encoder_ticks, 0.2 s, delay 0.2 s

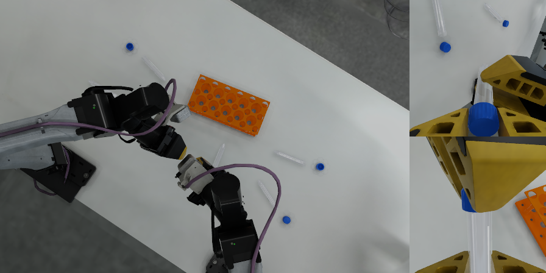R joints 46 68 44 -18 -21 -28, 197 -27 166, 24 75 -62, 97 -19 14, 13. L joints -38 80 63 -39 39 -58, 202 19 195, -6 -77 -64, 17 -64 75, 20. Camera 211 -50 971, 8 5 -100, 55 -84 0
2570,2826,2550,1849,1815,1735,13,1614,2962,2759,1610,2497,1383,20

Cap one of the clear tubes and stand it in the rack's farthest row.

2570,2824,2549,1869,1799,1736,0,1605,2957,2745,1641,2505,1872,8
